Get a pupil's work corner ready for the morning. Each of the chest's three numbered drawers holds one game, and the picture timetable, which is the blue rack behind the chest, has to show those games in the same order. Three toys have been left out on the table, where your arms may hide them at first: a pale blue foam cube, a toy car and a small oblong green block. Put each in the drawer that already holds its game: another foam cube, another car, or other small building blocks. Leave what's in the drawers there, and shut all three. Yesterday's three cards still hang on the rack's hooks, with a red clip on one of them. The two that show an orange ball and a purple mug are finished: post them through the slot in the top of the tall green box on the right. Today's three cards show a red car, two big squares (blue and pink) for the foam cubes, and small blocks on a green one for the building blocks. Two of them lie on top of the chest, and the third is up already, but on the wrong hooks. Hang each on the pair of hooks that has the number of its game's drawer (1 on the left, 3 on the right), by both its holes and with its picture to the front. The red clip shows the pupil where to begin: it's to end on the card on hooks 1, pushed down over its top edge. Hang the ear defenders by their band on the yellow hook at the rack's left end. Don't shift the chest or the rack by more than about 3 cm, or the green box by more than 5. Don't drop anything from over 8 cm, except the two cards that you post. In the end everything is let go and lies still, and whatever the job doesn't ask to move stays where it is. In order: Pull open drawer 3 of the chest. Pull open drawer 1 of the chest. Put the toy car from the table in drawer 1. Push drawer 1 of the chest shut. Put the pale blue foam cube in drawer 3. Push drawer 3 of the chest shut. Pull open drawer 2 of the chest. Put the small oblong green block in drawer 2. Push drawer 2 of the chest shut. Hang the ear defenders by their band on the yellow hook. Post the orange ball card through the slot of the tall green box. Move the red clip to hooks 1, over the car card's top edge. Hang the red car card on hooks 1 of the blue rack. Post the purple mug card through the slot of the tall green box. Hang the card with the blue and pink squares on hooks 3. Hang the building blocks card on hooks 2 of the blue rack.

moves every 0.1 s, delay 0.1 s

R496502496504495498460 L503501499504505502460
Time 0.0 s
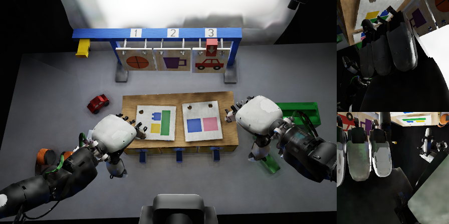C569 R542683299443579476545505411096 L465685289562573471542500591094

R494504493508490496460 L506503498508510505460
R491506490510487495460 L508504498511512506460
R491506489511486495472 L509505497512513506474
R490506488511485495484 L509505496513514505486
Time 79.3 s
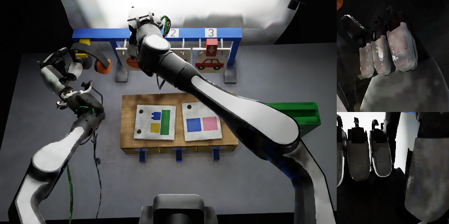C569 R467666362428570502493495400025 L411681371526449582404491525018

R498515500 L499501472
R500516501 L497500470
R501511501500500499477 L500498471496502503500
R500504501500499500477 L503496471492505506500
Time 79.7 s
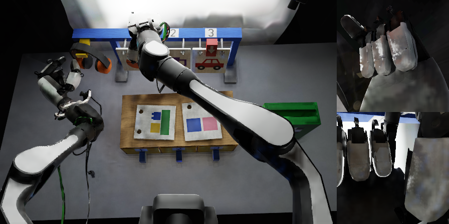C569 R467671362428570502493495400019 L411681362526450582404491525018

R499500500500499500488 L506492477489507509500
L507489482488508511500
L508486486488509511500
L509486486487509510500
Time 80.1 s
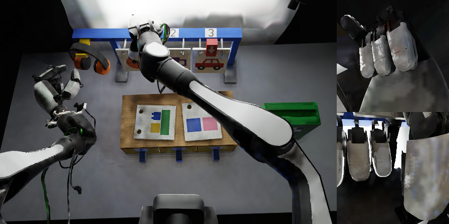C569 R467672362429570501494495400005 L414678353542470586409481538018

L509486486487508510500
L510485485488509510500
L511485484488509510500
L510487483487509510500
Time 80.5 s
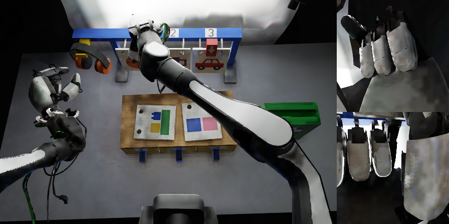C569 R467672362429570501494495400005 L418675348554491584417476551018

L511487483487509510522
L510487482487509510522
L510487481488509510517
L510488480488509510511
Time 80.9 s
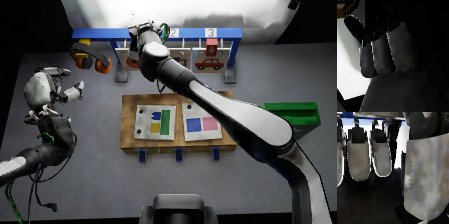C569 R467672362429570501494495400005 L422672342563517576429474565031

L510489480488509510508
L511489479488510509506
L510489478488510509505
L510489478488511509500
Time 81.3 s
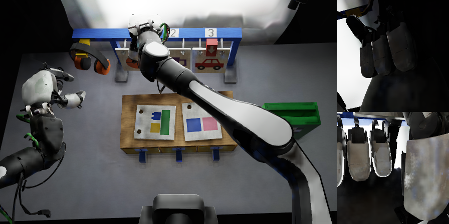C569 R467672362429570501494495400005 L425669333568544559445477580037

L510488478489511508500
L511488477490512508500
L511489476492513508500
L511490475493514508500
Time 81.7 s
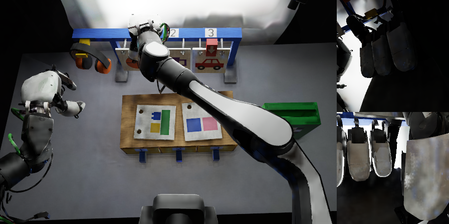C569 R467672362429570501494495400005 L428667325568560542460482590037

L509492474493514510500
L509492477494513508500
L508493485497508504500
L507494488498507503500
